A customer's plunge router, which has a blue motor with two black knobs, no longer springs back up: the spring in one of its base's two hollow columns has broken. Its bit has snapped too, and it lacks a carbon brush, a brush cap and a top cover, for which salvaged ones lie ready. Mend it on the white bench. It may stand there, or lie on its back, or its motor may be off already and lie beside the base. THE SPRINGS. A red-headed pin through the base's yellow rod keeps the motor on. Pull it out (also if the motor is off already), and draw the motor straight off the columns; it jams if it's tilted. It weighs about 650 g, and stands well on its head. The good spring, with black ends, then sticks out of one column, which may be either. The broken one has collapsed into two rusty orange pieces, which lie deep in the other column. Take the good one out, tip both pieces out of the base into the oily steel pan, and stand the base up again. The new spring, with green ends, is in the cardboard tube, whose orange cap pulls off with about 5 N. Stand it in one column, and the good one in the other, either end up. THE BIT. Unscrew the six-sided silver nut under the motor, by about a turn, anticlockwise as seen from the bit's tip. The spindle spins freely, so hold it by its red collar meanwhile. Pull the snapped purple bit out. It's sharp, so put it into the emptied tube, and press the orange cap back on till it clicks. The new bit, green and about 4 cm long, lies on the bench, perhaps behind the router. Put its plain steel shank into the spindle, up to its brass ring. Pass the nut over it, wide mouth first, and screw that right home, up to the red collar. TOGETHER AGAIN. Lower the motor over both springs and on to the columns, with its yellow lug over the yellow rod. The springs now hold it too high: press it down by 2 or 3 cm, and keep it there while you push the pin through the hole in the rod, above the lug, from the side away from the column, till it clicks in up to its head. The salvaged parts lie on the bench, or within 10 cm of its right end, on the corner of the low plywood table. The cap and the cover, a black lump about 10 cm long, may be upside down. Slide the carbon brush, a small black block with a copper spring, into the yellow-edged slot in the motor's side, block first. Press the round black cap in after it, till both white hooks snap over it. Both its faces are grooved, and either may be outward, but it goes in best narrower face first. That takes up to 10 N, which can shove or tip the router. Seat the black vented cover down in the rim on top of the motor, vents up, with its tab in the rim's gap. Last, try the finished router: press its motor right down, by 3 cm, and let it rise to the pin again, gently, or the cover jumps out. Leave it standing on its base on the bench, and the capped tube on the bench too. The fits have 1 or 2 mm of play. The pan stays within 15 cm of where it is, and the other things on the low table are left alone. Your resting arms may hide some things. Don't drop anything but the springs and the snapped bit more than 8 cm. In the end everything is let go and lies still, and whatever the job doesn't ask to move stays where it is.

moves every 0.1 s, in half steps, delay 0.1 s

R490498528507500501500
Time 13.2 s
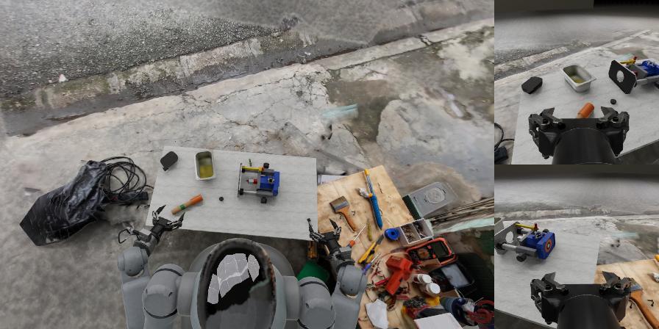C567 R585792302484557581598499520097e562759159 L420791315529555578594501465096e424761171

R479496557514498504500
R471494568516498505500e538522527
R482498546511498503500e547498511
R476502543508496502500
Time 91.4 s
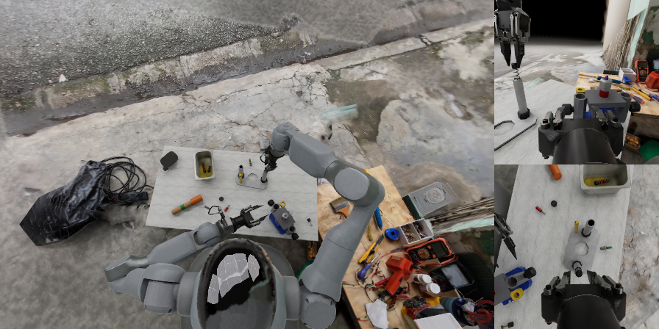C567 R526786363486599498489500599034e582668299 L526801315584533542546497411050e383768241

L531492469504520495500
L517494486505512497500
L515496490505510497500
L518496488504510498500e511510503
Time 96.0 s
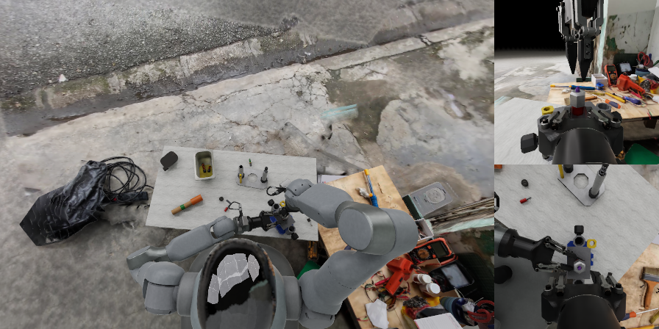C567 R547782306500600497582502557048e569630265 L549801308594525522523500403026e397777251

R505498504
R503498505
R503498505
R503498505
R503498505
R503498505
R502498504
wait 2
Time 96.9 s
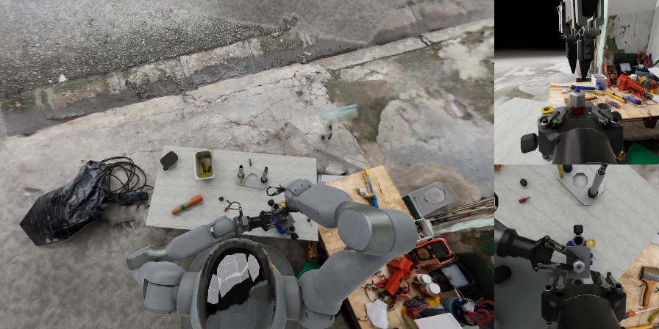C567 R547782306501600498582501557048e568630266 L549801308594525522523500403026e397777251

hold
R503520501
R503536501
R502532495500500500500
R501526497e526520522
R502526495e530522522
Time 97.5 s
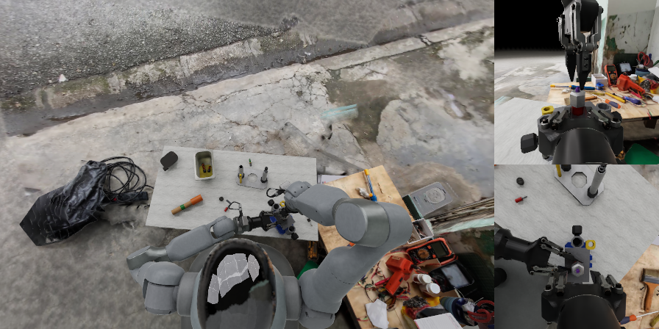C567 R548787307501600499582499557048e569632270 L549801308594525522523500403026e397777251

R496524493
R496514497
R496512497
R497514499
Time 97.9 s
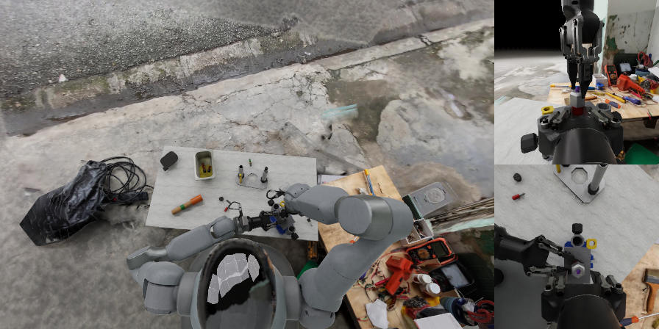C567 R548791306501600499582500557048e572635273 L549801308594525522523500403026e397777251

R499516498e519516514
R500514500e523516513
R495512498
R497510499
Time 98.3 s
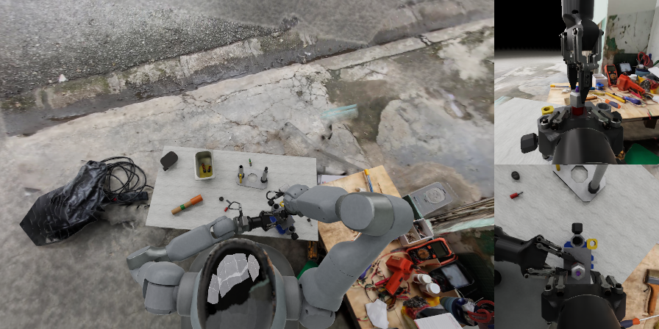C567 R548794306501600499582500557048e574637275 L549801308594525522523500403026e397777251

R497506499
hold
R500502500500500500460
R500502500500500500460
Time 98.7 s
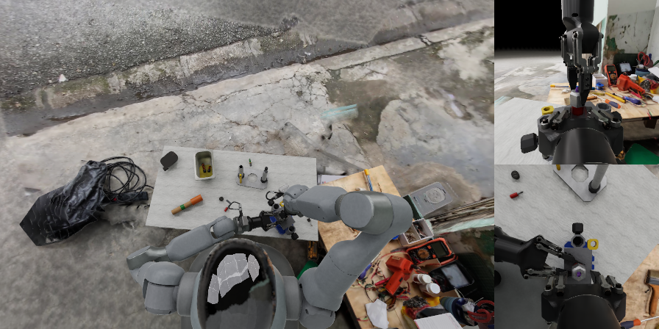C567 R548794306501600499582500557042e574638276 L549801308594525522523500403026e397777251

R499502498500500500464
R500502500500500500474
R500502500500500500474
R500502500500500500474
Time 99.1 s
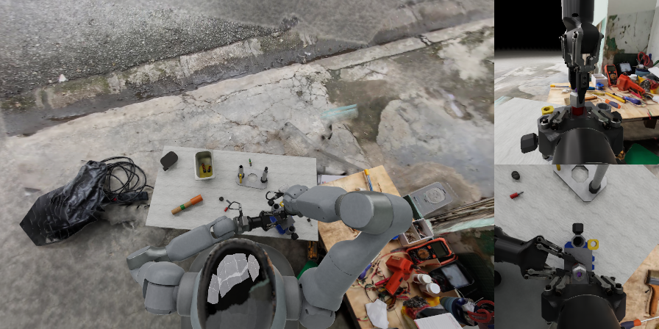C567 R548794306501600499582500557028e575638276 L549801308594525522523500403026e397777251

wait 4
R500500500500456500490
R500500500500414500490
R500500500498402501490
R500500500498402501490
R500500500500400500490
